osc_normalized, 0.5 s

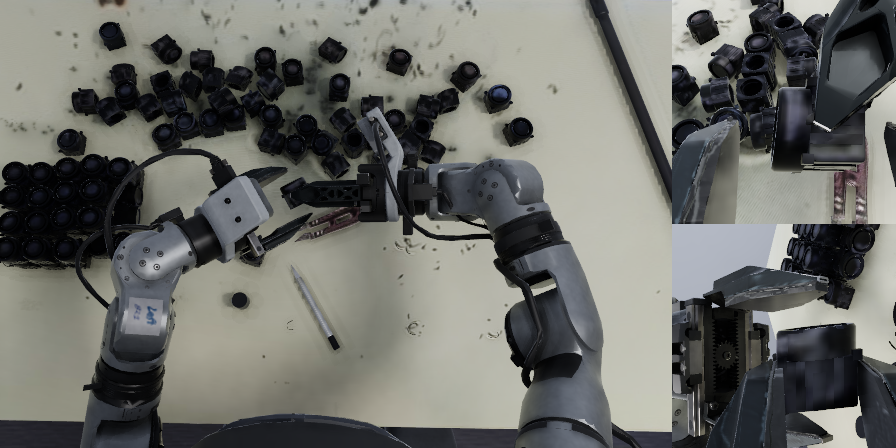R 302 37 125, 2 98 -18, 28 -18 -94, 25. L 300 53 126, 54 -75 -38, -84 -52 -16, 52. Camera 117 -1 731, 24 0 -97, 2 -100 0

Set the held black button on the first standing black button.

[0.004, 0.000, 0.002, 0.000, 0.000, 0.000, 0.51, 0.019, -0.018, -0.014, 0.000, -0.002, -0.005, 0.50]
